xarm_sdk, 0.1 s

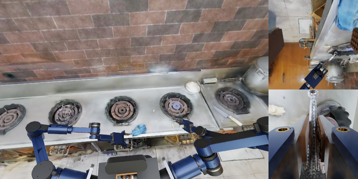R 401 -456 106, 69 27 -67, 67 11 74, 8. L 263 -8 133, 12 -72 -69, 99 10 7, 73. Camera -108 -28 1222, 64 -4 -77, -8 -100 -2
right.set_servo_cartesian([400.9, -455.9, 106.5, 132.2, -6.0, 105.9])
right.set_gripper_position(94)
left.set_servo_cartesian([263.2, -7.8, 132.8, 174.2, 46.3, 91.7])
left.set_gripper_position(826)

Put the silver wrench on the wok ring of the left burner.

right.set_servo_cartesian([413.4, -400.6, 105.7, 131.6, -14.9, 105.1])
right.set_gripper_position(0)
left.set_gripper_position(850)
